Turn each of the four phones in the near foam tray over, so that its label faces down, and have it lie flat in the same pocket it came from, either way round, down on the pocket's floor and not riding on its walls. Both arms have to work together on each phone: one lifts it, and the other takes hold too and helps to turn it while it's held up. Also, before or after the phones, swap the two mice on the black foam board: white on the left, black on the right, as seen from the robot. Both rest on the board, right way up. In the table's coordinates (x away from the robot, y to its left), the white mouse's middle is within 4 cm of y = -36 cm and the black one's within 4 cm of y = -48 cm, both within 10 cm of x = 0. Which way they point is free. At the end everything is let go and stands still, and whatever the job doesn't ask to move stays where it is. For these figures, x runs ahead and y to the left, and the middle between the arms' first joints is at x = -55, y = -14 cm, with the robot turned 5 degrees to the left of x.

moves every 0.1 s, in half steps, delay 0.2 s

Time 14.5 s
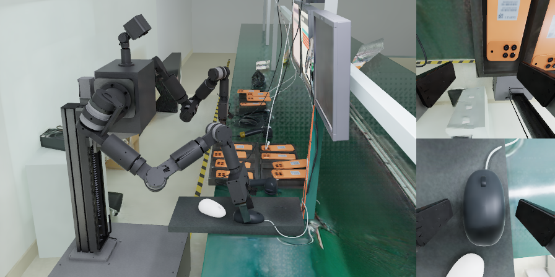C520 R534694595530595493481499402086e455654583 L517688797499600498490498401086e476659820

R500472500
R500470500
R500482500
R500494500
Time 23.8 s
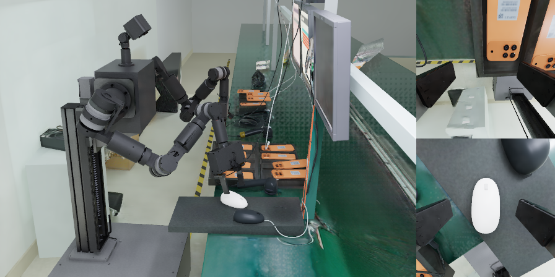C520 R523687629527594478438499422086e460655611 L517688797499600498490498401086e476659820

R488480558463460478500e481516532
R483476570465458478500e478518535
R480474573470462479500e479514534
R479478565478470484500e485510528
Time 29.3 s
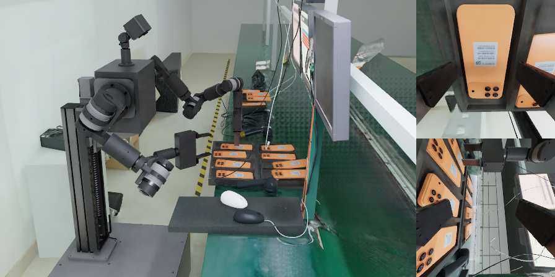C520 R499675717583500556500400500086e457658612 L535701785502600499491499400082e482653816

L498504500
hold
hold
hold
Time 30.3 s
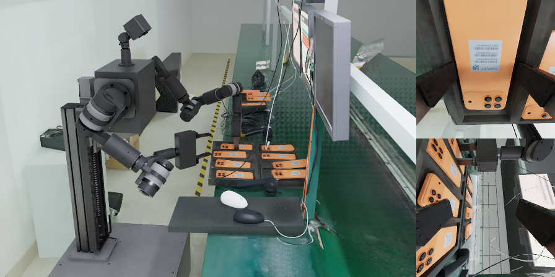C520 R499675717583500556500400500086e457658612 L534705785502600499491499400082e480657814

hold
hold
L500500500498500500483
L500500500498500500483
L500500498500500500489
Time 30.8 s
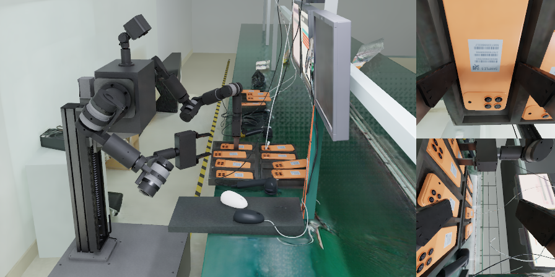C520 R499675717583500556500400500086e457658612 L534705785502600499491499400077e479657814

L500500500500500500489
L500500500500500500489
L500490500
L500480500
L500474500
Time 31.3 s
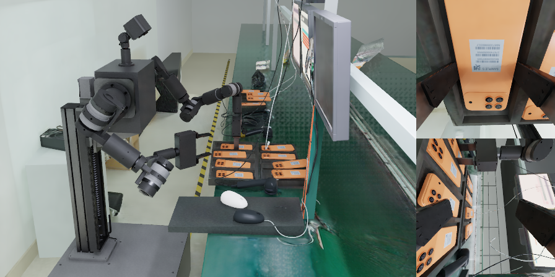C520 R499675717583500556500400500086e457658612 L534705785501600498491499400077e480656814

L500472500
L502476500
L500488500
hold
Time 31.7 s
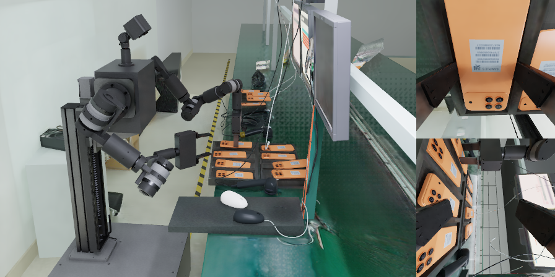C520 R499675717583500556500400500086e457658612 L534700785501600499490499400077e481655814

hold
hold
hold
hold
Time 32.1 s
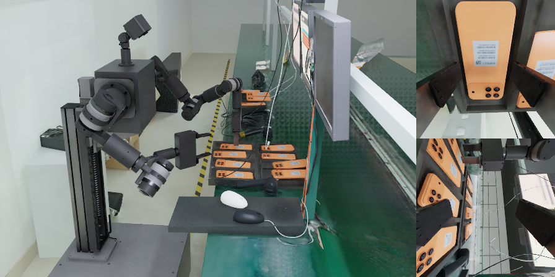C520 R499675717583500556500400500086e457658612 L534700785502600499490499400067e481655814

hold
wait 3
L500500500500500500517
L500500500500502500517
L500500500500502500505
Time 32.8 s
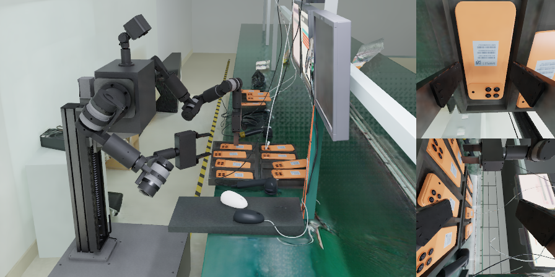C520 R499675717583500556500400500086e457658612 L534700785502600499490499400078e481655814

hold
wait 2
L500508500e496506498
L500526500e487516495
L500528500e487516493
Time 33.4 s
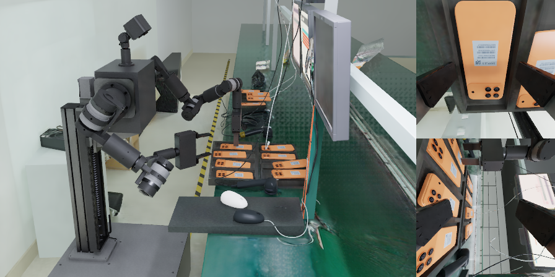C520 R499675717583500556500400500086e457658612 L534700785502600498490499400083e481655814

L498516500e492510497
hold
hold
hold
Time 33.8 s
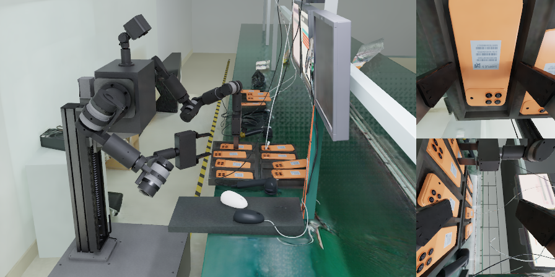C520 R499675717583500556500400500086e457658612 L534703785502600498490499400083e479657813

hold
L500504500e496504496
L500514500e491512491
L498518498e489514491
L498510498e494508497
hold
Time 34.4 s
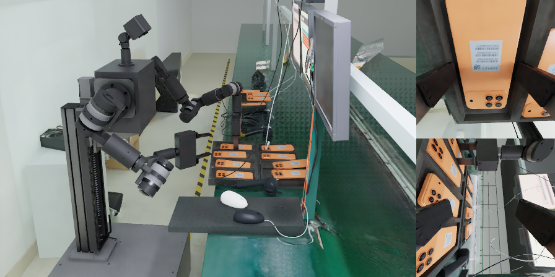C520 R499675717583500556500400500086e457658612 L534706785502600498490499401083e479658812

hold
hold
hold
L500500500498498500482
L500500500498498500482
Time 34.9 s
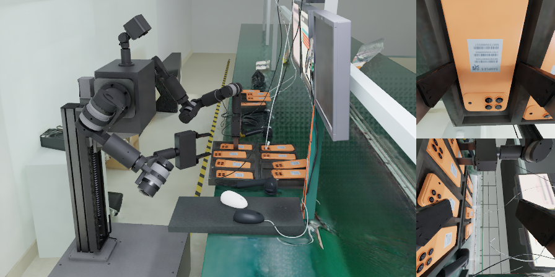C520 R499675717583500556500400500086e457658612 L534706784502600498490499401083e478659812

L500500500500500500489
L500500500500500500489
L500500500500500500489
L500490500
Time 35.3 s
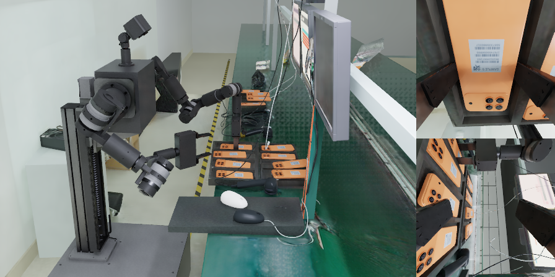C520 R499675717583500556500400500086e457658612 L534706785502600498490498400077e478659812

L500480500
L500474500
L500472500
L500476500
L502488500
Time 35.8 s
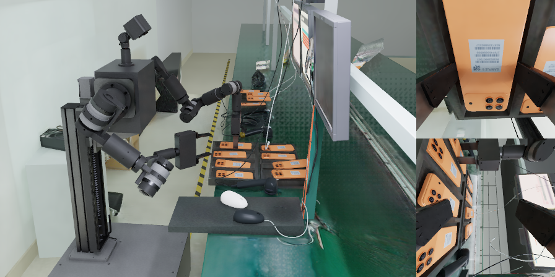C520 R499675717583500556500400500086e457658612 L533702785501600498490498401077e479658811

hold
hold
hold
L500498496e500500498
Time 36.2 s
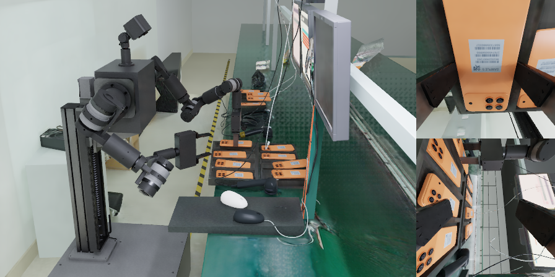C520 R499675717583500556500400500086e457658612 L533700785501600498490498401077e480657811

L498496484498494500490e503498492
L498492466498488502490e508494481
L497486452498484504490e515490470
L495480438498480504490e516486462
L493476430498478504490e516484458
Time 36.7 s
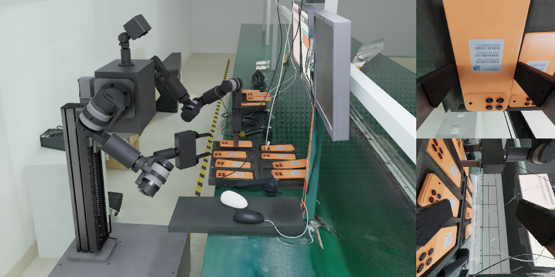C520 R499675717583500556500400500086e457658612 L533698778500600497499497400077e482655807

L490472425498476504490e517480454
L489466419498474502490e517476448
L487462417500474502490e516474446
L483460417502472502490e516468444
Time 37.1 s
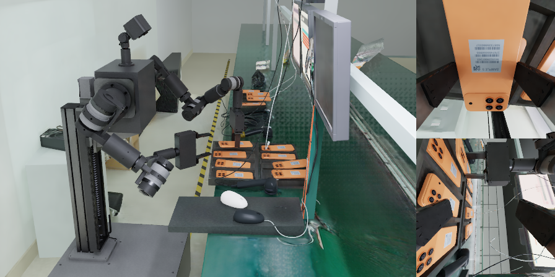C520 R499675717583500556500400500086e457658612 L531693762498600496518496402077e486651797

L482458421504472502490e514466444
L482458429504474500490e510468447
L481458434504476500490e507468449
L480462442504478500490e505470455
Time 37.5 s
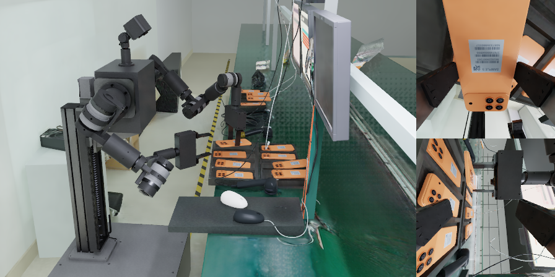C520 R499675717583500556500400500086e457658612 L527684746498600498539499408077e488645786

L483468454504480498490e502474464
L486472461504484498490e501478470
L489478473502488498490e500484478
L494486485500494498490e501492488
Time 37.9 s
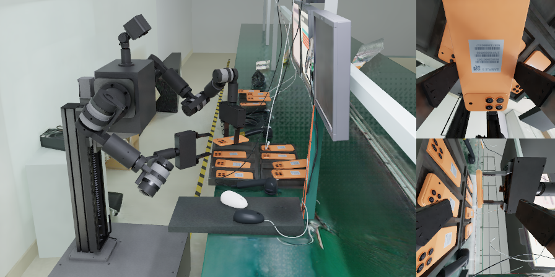C520 R499675717583500556500400500086e457658612 L524677735499600500553501415077e489639778

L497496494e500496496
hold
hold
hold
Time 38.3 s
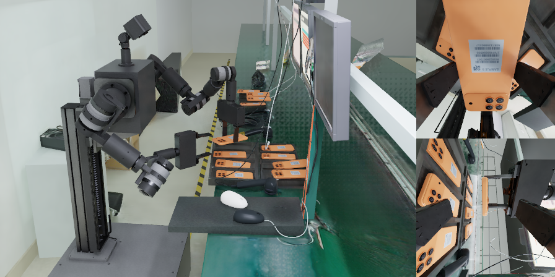C520 R499675717583500556500400500086e457657613 L523676733500600500555500417077e489638776

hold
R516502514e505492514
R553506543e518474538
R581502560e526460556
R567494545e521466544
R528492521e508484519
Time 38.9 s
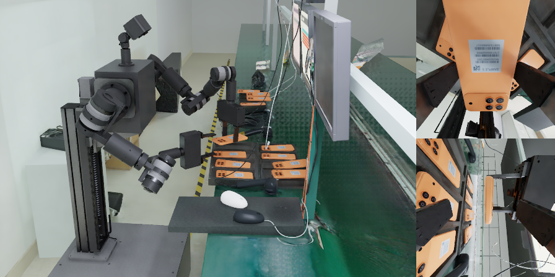C520 R509677724583500556500400500086e459655617 L523676733500600500556500417077e489638776

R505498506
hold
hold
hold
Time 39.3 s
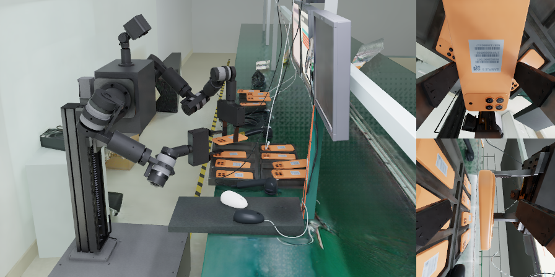C520 R513676726583500556499400500086e461652621 L523676733500600500556500417077e489638776

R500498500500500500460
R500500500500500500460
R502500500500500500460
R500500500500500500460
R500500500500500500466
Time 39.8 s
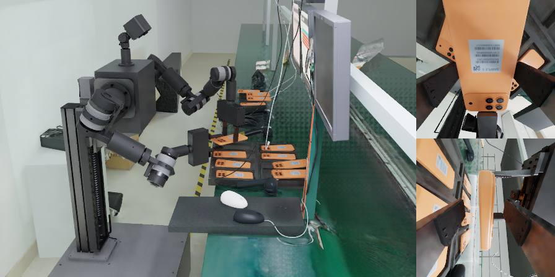C520 R513676727583500556499400500034e461652621 L523676733500600500556500417077e489638776

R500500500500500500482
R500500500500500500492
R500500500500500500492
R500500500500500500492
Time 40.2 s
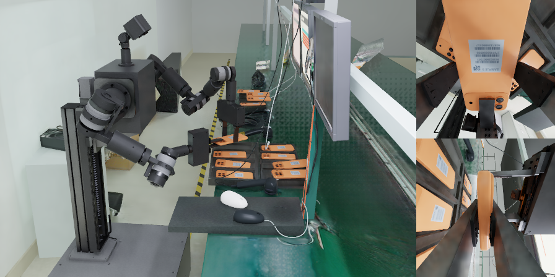C520 R513676727583500556500400500009e461652621 L523676733500600501556500417077e489638776

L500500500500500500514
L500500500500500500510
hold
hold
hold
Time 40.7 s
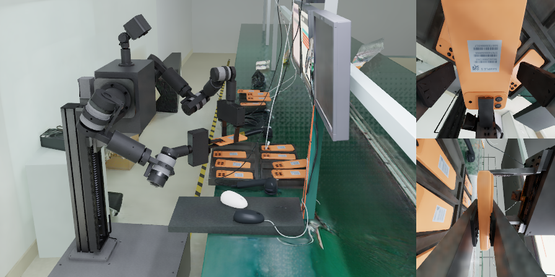C520 R513676727583500556500400501009e460652621 L523676733500600501556500417086e489638776

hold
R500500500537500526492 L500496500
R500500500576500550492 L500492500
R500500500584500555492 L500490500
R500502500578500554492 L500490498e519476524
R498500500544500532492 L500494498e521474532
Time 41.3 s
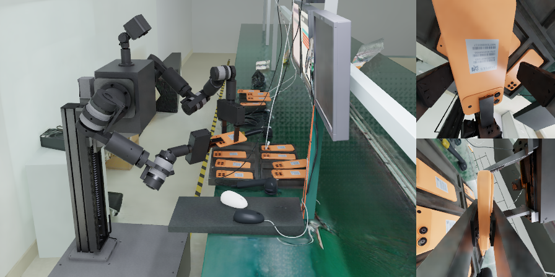C520 R512676727582499557529414457009e458656620 L523674733500600500555500417086e490636776

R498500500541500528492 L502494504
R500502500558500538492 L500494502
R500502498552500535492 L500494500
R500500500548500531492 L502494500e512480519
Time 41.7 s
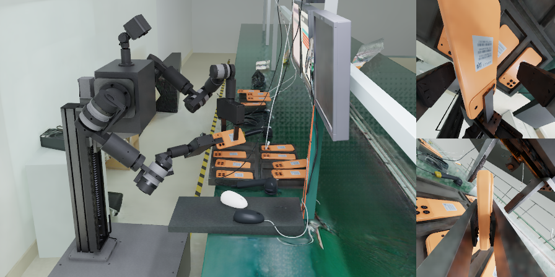C520 R513675727583499556548450428009e454660618 L522673732500600500555500416086e493633779

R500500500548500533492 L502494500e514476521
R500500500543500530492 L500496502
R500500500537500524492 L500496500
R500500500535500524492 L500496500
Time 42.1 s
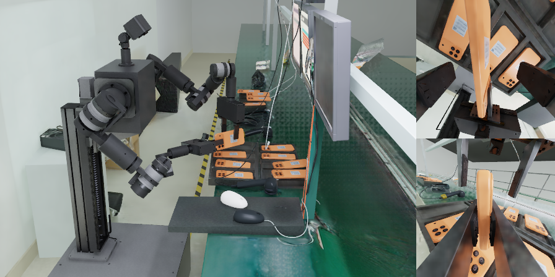C520 R513676727583500556556491418009e450663617 L522672733500600500555500417086e494630781

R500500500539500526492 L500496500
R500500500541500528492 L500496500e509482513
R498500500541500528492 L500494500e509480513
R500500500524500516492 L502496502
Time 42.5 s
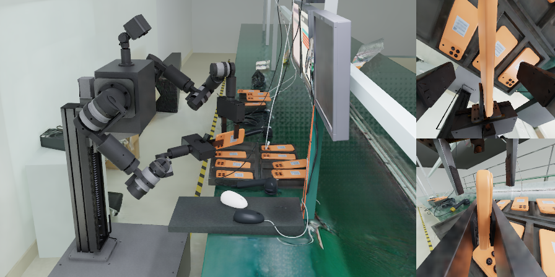C520 R513676727583500556554526420009e448665617 L522671732500600500555500416086e494629782

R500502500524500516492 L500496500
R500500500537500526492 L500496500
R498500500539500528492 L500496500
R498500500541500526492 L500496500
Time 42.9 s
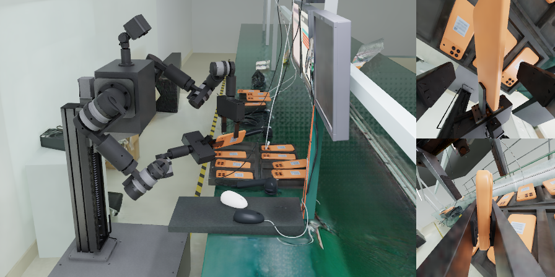C520 R513676726583500556547553429009e446667616 L522670732500600500555500416086e495627783

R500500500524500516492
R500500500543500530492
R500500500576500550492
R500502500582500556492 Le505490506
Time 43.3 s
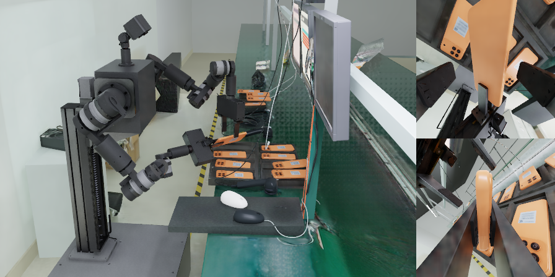C520 R513676726583500556533580451009e443669616 L523669733500600500555500417086e496627783

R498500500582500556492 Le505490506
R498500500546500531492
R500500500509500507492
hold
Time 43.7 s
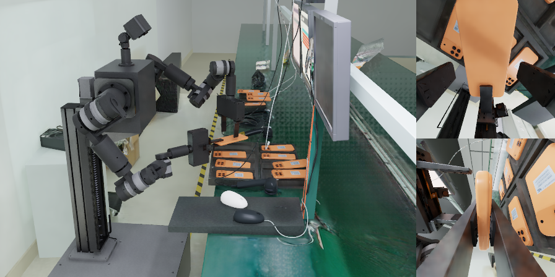C520 R513676726583500556500600500009e439671617 L522669732500600500555500417086e496626783

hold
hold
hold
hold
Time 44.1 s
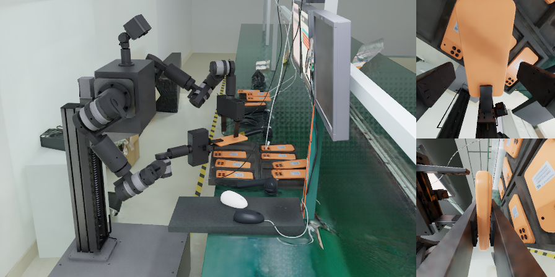C520 R513676726583501556500600500009e439671617 L522669733500600500555500416086e496626784

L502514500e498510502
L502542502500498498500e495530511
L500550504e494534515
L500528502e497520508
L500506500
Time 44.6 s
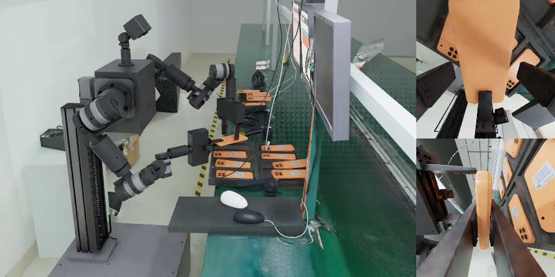C520 R513676726583501556500600500009e439671617 L523675733501600500556500417086e495629785

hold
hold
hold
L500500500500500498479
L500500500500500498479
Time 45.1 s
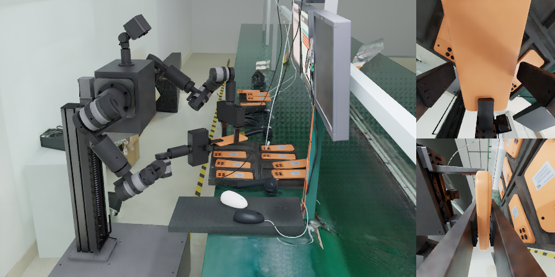C520 R513676726583501556500600500009e439671617 L523676733501600500556500417086e495630785

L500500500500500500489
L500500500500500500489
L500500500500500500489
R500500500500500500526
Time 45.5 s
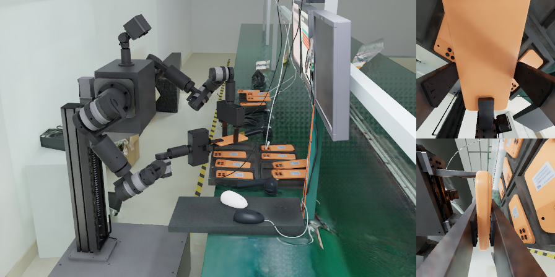C520 R513676726583501555500600499009e439671617 L523676733502600500556499417077e495630785

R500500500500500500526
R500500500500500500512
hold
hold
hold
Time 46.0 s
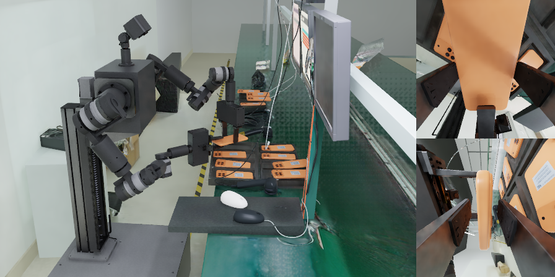C520 R513676726583500555500600500034e438672615 L523676733502600500556499417077e495630785

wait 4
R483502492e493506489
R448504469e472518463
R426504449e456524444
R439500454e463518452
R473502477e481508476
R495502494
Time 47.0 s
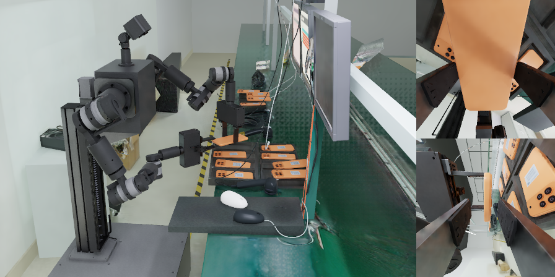C520 R501675719583500556500600500034e433675610 L523676733502600500556499417077e495630785

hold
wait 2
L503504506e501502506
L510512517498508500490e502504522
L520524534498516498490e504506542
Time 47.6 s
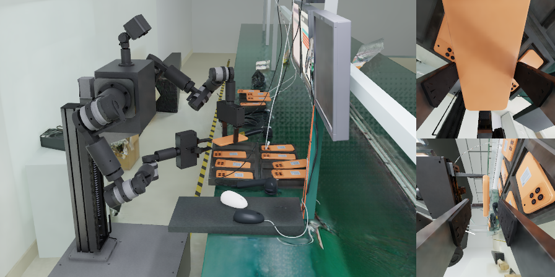C520 R500676718583500556500600500034e432675608 L523676733502600500556499417077e495631787

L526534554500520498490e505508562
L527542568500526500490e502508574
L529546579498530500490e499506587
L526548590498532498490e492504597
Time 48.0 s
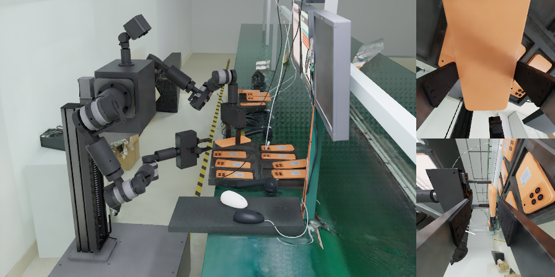C520 R500676718583500556500600500034e432675608 L528683743502600499542498409077e495632798

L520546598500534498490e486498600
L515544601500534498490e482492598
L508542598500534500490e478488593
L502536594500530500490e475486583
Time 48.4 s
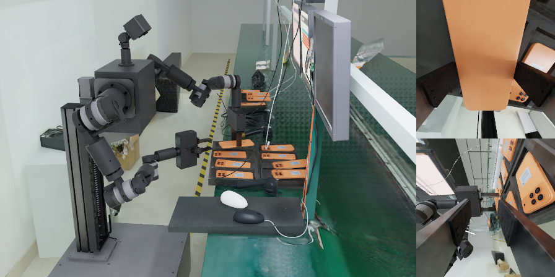C520 R500676718583500556500600500034e432675608 L533693763503600497516497401077e493632818

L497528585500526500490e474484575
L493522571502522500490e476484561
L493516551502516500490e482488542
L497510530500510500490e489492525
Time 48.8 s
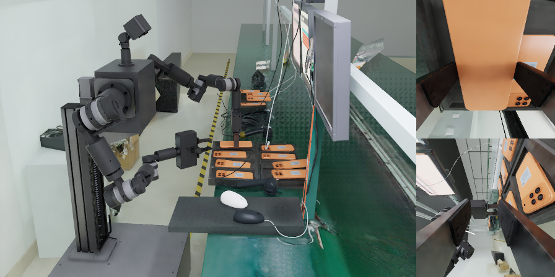C520 R500676718583500556500600500034e432675608 L532699781502600497495497400077e489629833

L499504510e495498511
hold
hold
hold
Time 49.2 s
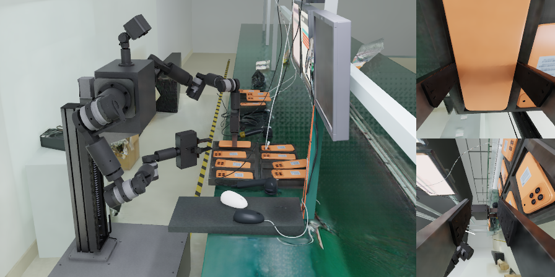C520 R500676718583500556500600500034e432675608 L532701784502600497491497400077e487628837

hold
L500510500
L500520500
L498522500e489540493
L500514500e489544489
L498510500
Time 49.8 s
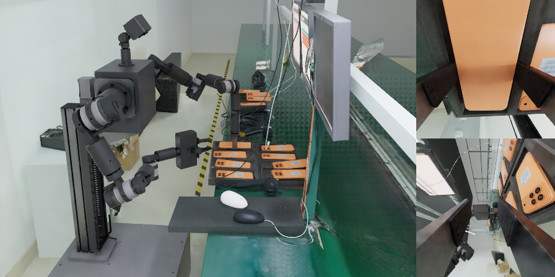C520 R500676718583500556500600500034e432675608 L532703785502600497491498400077e486630837

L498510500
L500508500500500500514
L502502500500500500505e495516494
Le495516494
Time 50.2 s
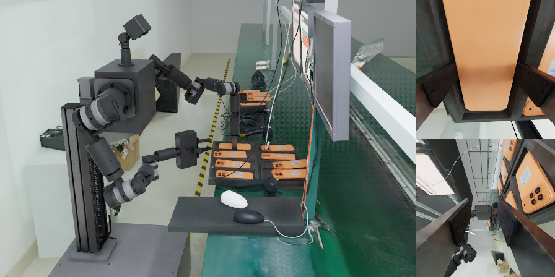C520 R500676718583500556500600500034e432675608 L532705785502600497491497400082e485635836

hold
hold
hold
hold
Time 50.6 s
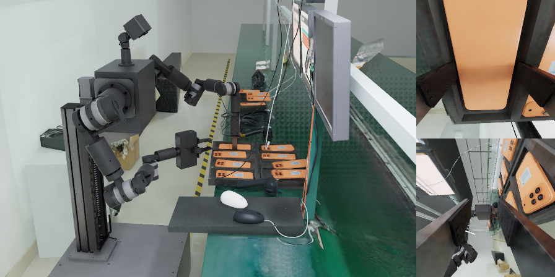C520 R500676718583500556500600500034e432675608 L532705785502600497491497400082e485636835

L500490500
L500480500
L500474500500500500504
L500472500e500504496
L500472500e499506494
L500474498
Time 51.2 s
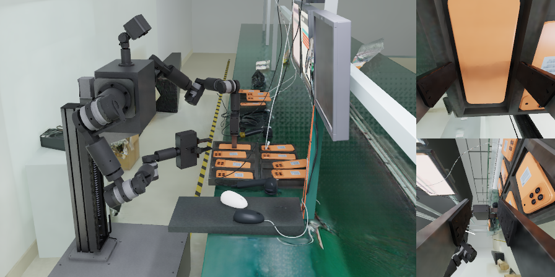C520 R500676718583500556500600500034e432675608 L532700785502600497491498400085e485635835

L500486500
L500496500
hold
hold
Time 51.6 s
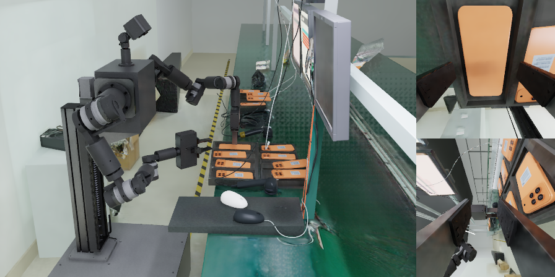C520 R500676718583500556500600500034e432675608 L532697785502600497490497400085e487635832

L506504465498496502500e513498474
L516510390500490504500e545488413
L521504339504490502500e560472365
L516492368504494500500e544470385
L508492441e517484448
